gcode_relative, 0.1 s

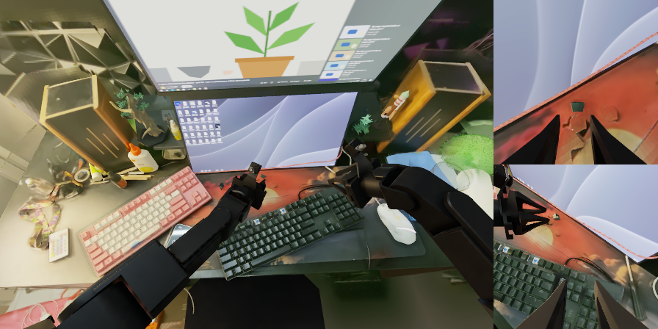R 467 -199 163, 50 44 -75, 65 -76 0, 28. L 533 -12 29, 74 -44 -51, -51 -86 0, 31. Base. Camera 218 24 655, 51 0 -86, -1 -100 -1

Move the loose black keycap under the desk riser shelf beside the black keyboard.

T1 G91 G1 X-1.7 Y-2.2 Z-0.4 A-0.2 B0.1 C-0.1 S29.9
T2 G91 G1 X0.0 Y0.0 Z0.0 A0.0 B0.0 C0.0 S32.7
